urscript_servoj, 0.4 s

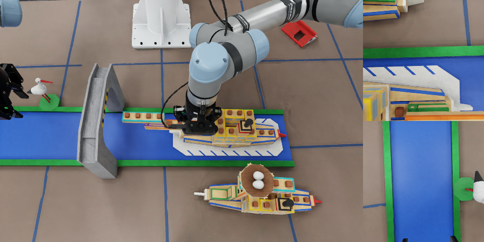R joints 60 -71 114 -106 127 134, 510 -395 216, -1 1 -100, -100 7 1, 57. L joints -41 -140 -83 -86 -117 -54, 542 88 113, 0 1 -100, -10 -100 -1, 45. Camera 845 -9 791, -42 7 -91, 8 100 5
servoj([1.0488, -1.2446, 1.9837, -1.8463, 2.2250, 2.3347]) # right
rq_move(89) # right
servoj([-0.7113, -2.4384, -1.4488, -1.5091, -2.0441, -0.9509]) # left
rq_move(123) # left

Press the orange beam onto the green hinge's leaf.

rq_move(88) # right
servoj([-0.7027, -2.4308, -1.4398, -1.5343, -2.0313, -0.9699]) # left
rq_move(239) # left
